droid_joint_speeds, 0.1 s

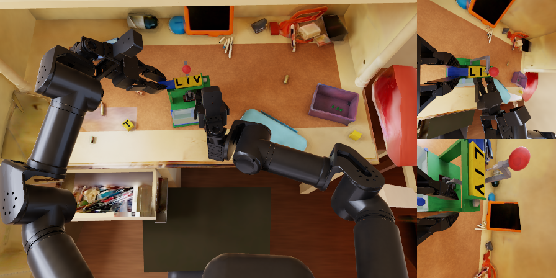R joints -64 -17 83 -87 -86 9 -62, 614 55 92, 88 12 -46, 13 -99 -1, 27. L joints -71 39 -51 -68 14 29 -82, 598 185 179, 8 -67 -74, -99 -12 1, 20. Camera 150 58 974, 33 -1 -94, -2 -100 0

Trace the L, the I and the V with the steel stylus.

[0.01, -0.28, -0.01, -0.69, -0.07, 0.04, -0.39, 0.69, 0.00, 0.00, 0.00, 0.00, 0.00, 0.00, 0.00, 1.00]
